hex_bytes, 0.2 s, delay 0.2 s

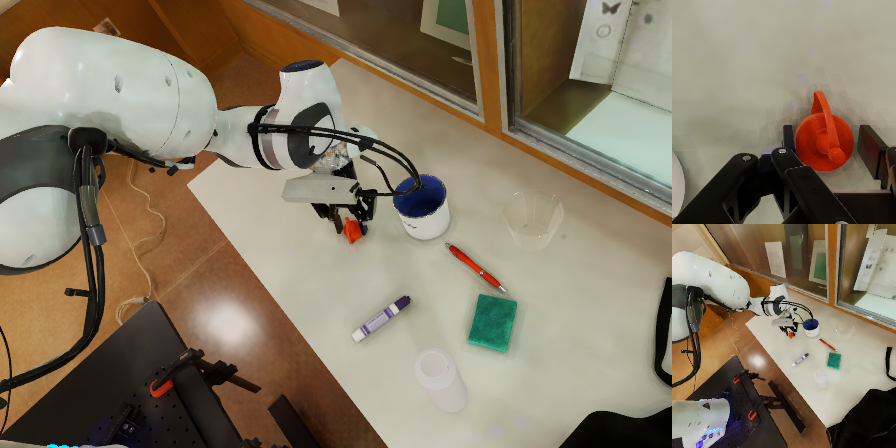R -221 715 494, -8 96 -27, -96 0 27, 50. Camera 730, -28 78 56, 94 34 0

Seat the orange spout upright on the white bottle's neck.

80D7FF7ED800800800FAF
